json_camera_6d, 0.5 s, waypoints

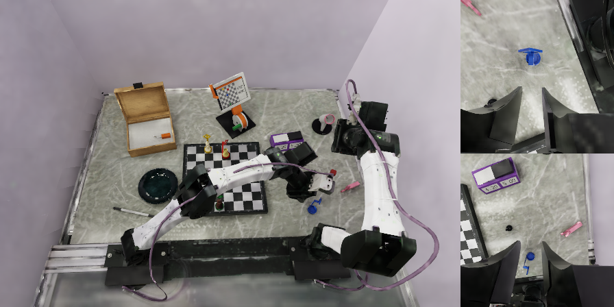R 355 -23 850, 7 -14 99, 99 14 -5, 31. L 260 148 918, 65 59 48, -36 79 -49, 28. Camera 953, 2 -52 -86
{"right": {"position": [0.355, -0.023, 0.850], "rotation": [0.128, -0.981, -0.148, 0.989, 0.137, -0.053], "gripper": 0.031}, "left": {"position": [0.260, 0.148, 0.918], "rotation": [0.671, -0.143, -0.728, -0.361, 0.795, -0.488], "gripper": 0.028}}

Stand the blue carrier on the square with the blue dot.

{"right": {"position": [0.355, -0.024, 0.850], "rotation": [0.127, -0.980, -0.152, 0.989, 0.137, -0.053], "gripper": 0.032}, "left": {"position": [0.298, 0.180, 0.948], "rotation": [0.655, -0.130, -0.744, -0.383, 0.792, -0.475], "gripper": 0.028}}
